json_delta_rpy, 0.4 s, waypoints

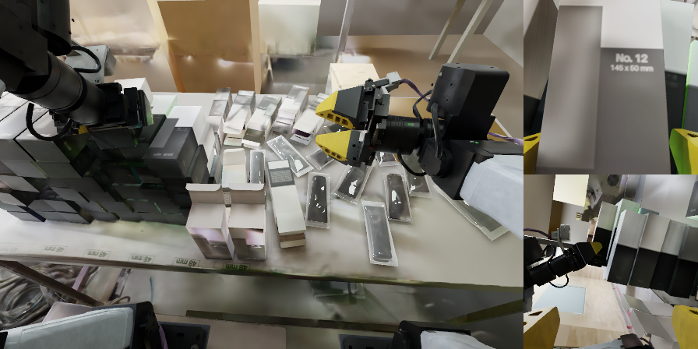R 300 -74 286, 27 96 -9, 21 -15 -97, 73. L 307 286 285, 57 15 -81, 23 -97 -2, 75. Camera -17 -1 550, 62 7 -78, 6 -100 -4

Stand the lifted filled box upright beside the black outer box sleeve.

{"right": {"position": {"x": 4.9, "y": -1.9, "z": 17.4}, "rotation": {"roll": -0.2, "pitch": -4.2, "yaw": -1.0}}, "left": {"position": {"x": -3.0, "y": -0.8, "z": -1.1}, "rotation": {"roll": -0.6, "pitch": -0.4, "yaw": -0.3}, "grip": 0.79}}
